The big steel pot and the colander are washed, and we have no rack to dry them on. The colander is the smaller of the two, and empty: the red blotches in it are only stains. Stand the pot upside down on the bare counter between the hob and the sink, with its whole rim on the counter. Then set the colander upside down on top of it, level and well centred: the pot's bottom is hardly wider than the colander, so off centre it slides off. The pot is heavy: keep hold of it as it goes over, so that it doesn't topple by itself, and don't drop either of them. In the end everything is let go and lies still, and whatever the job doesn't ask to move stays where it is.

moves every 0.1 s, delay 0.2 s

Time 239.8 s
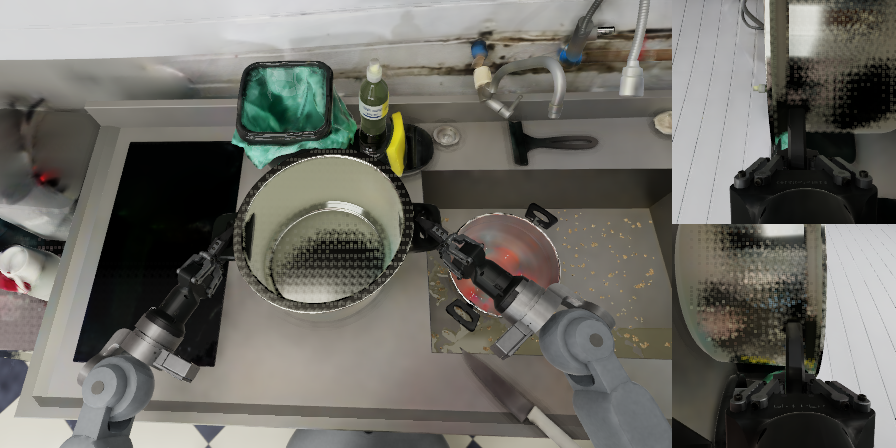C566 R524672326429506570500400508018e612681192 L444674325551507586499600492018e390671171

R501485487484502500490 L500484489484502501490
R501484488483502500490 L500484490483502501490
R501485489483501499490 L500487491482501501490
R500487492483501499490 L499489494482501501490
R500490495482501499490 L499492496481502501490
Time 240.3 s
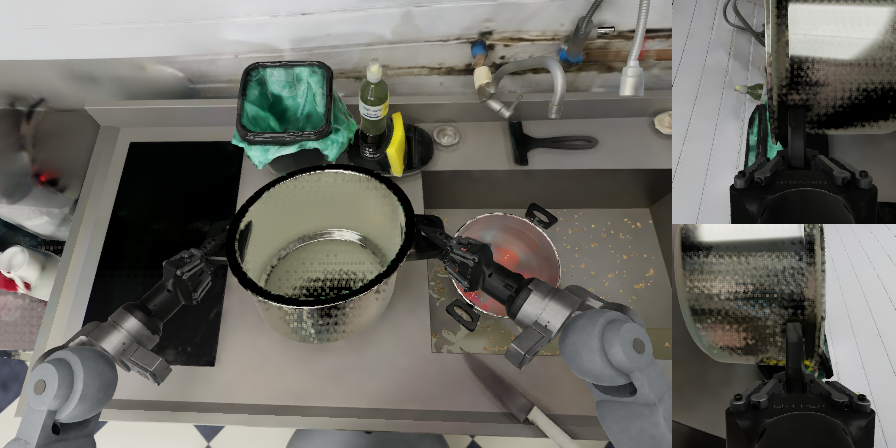C566 R524667320430527566501408539018e619674196 L444669320553533578499592462018e379661176

R500493499482501499490 L498495500481502501490
R500495502482501499490 L498497502482501501490
R500499504482501500490 L498500505481501502490
R499501506482500500490 L498502506481501502490
R499504508481500500490 L497505507481501501490
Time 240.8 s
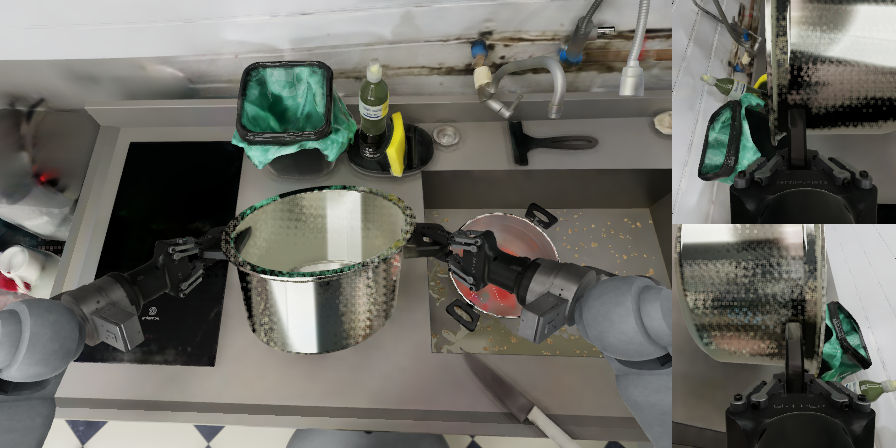C566 R524665317432549554502427568018e624670213 L444667318554558561498573432018e364648196

R499506508480500500490 L497508508480501501490
R498509509480500501490 L496511509480501501490
R498511510481500501490 L496512510480501501490
R498513509481500501490e501483530 L496515508481501501490
R498513509483500501490e503479526 L496515508482500501490
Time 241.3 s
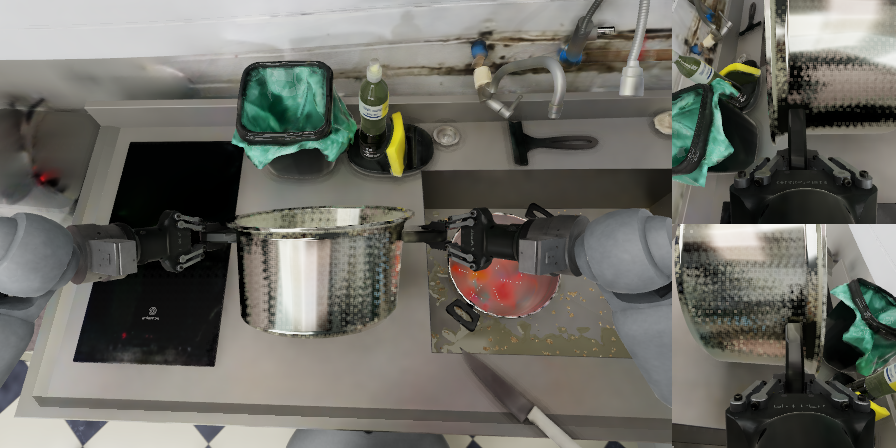C566 R524669321432564535503455589018e623667233 L444670322554576536496545411018e357625219

R500512507485500500490 L497515506485500501490
R499511507487500500490 L496513505487500501490
R498509505490500500490 L496511504490500500490
R499509504493500501490e505484509 L497510503492501500490
R500510502495500500490e509481503 L497511501495501500490
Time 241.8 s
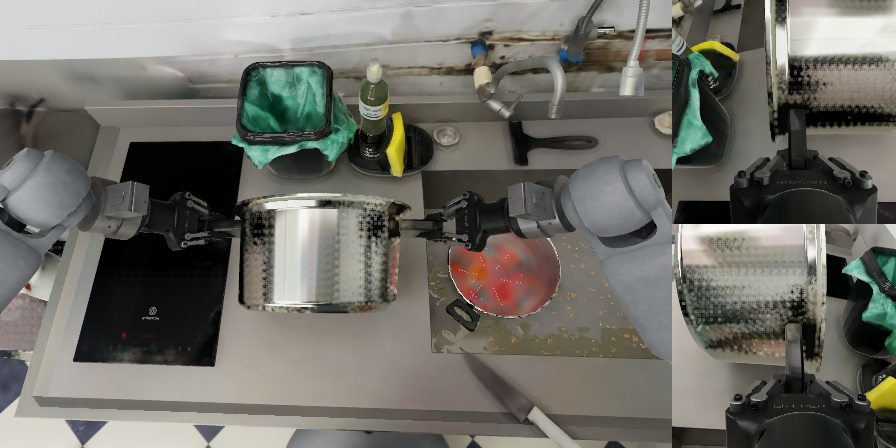C566 R523675324431570517504480598018e622661244 L444675326553584515495520402018e360606236

R502512501497499499490 L499512499496500500490
R501512501 L499513498
R501512500e506491497 L499512498
R500508499e506490497 L498508498
R501508499 L498507497
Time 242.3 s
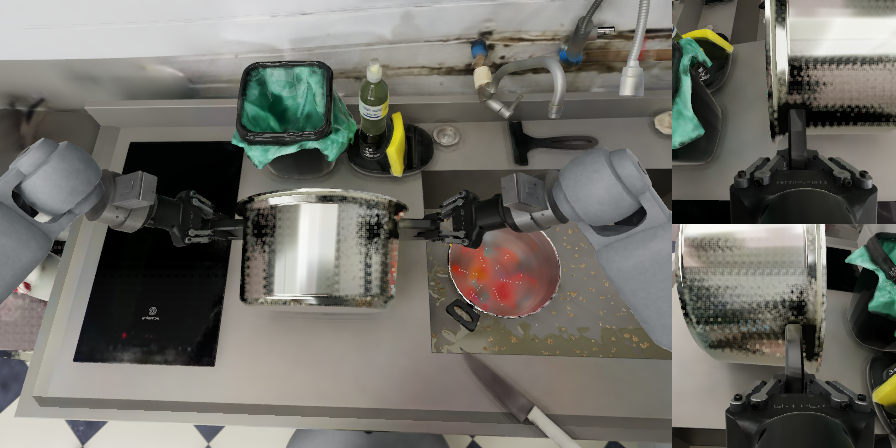C566 R523679326430571513504485599018e624657246 L444679327553584510495514401018e361602242

R501508499 L498506497
R501508499 L498506497
R501508499 L498506497
R501508499 L498506496
R501508499 L499506496
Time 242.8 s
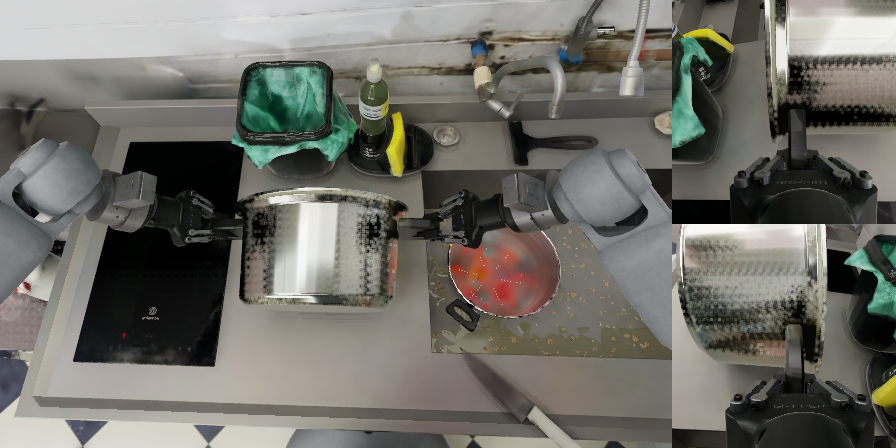C566 R523679326430570513504485599019e625654246 L444680327553584510496515401018e362602242

R501508499 L499506497
R501508499 L499505497
R501508499 L498505496
R501508499 L498505496
R501507499 L499505496
R501507499 L499505496
R501508499 L499505496499501501522
R501508499 L499505496499501501522
R501507498 L499504496499501500519
R501507498 L500500499500500500506
R501507498
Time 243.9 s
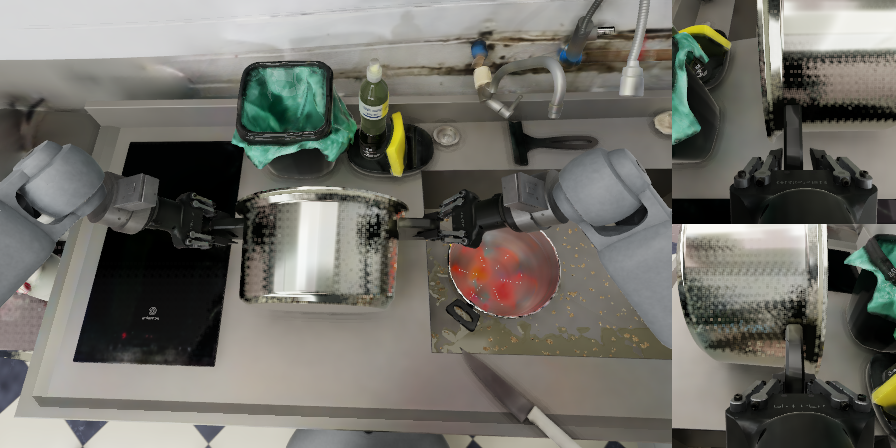C566 R523679326430570513504485599019e625654246 L443681327553585509495514401036e362602242

R501507498
R501507498
R501507498 L495491499500500500521
R501507498 L490484498500500500521
R501507498 L481479500505500499540
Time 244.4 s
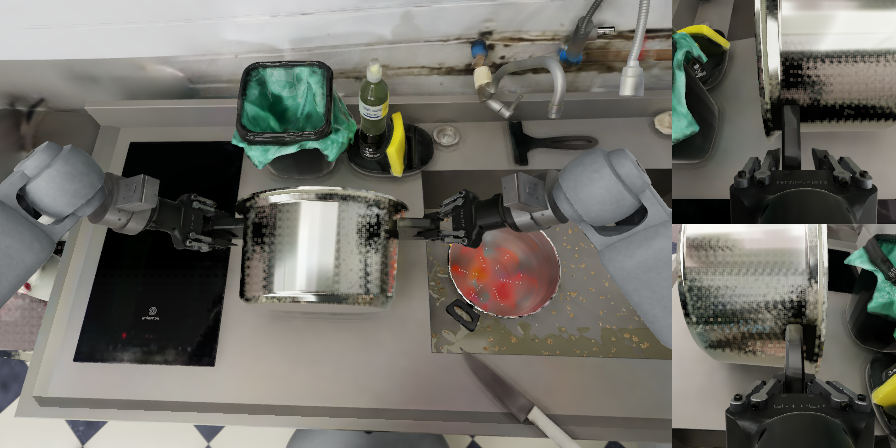C566 R523679326430570513504485599019e625654246 L443681326552585509495514401042e361604241

R501507498 L474477501509500499540
R501507498 L475486499516501498536
R501507498 L479494498523503497518
R500507498 L486499490528504495507
R500507498 L491497488532504495500
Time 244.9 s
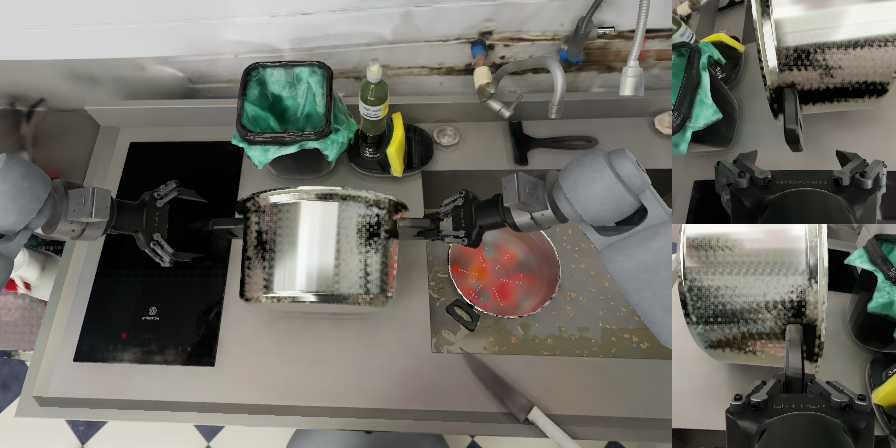C566 R523679326430570513504485599019e625654246 L431674326554581523494531405097e358617226

R501507498 L498497486534504495500
R501507498 L502496485535504495500
R500507498 L507498486535504495500
R501507498 L510500488535503495500e559553445
R501507498 L515503492533503495500e561549462
